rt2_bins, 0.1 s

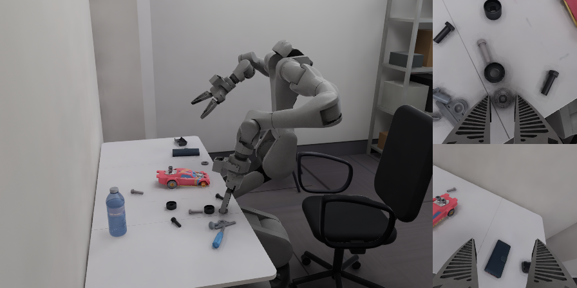R 375 -270 272, 77 1 -64, 32 -87 37, 119. L 306 344 21, 25 -10 -96, -34 -94 0, 50. Camera 485 1786 829, -10 -93 -34, -99 10 0

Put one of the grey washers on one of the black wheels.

0 128 128 128 128 128 128 3 129 128 128 128 128 128 150
